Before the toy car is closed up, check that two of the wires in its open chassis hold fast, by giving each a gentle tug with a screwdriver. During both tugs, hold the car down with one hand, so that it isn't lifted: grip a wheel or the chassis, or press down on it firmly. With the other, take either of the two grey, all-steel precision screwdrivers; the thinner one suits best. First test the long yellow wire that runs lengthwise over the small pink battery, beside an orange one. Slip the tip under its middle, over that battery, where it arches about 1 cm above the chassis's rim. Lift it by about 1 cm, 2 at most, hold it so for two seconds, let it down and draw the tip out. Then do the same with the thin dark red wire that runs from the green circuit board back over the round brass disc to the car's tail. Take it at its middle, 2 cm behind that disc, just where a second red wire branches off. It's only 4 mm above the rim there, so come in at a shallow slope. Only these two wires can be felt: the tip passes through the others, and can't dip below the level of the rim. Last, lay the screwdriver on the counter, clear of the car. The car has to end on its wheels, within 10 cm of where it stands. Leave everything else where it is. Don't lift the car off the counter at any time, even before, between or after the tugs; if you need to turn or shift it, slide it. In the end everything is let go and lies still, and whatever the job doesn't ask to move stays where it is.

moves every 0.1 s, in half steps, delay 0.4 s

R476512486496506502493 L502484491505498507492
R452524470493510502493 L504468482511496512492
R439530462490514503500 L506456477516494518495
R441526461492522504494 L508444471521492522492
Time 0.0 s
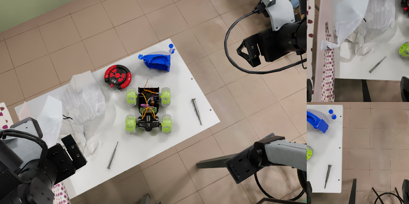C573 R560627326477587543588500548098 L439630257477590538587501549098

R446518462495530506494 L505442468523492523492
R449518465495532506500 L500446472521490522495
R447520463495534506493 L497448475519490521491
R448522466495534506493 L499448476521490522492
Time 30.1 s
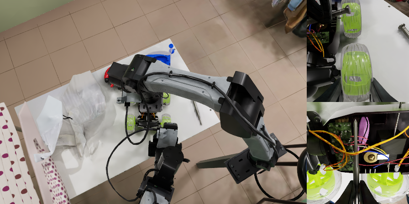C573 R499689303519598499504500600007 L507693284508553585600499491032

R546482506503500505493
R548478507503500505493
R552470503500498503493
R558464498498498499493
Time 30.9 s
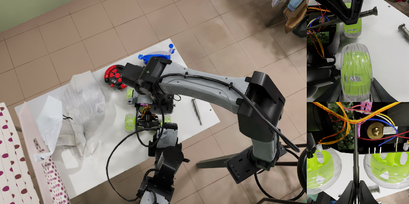C573 R507687302516599500506499600007 L507693284508553585600499491032

R500484564513442500493
R497492564513440500493
R496496563513440500493
R494500562513440500493
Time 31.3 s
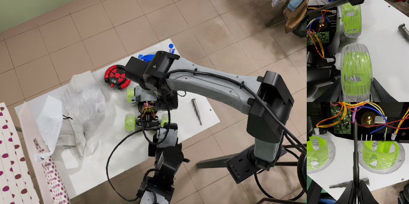C573 R508683305515599504493498600007 L507693284508553585600499491032

R494498562514440498493
R493498563514438498493
R494496562514438498493
R497496562514438498493
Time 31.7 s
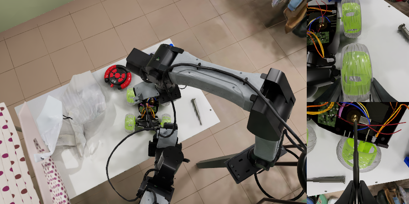C573 R508681313512599512464493593007 L507693284508553585600499491032

R497500562514440498493
R497504562514440498493
R500516558511440496493
R500524551508442493493
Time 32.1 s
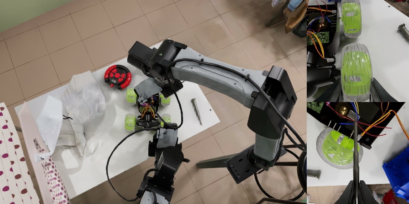C573 R507681319508598517443490581007 L507693284508553585600499491032

R503526541506454492493
R502530520499468489493
R505538504494480485493
R506534502494488485493
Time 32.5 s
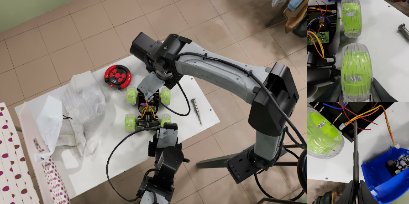C573 R505681326502597523423486563007 L507693284508553585600499491032

R506526499494492488493
R507518501496494489493
R507520498496494489493
R507522495496494489493
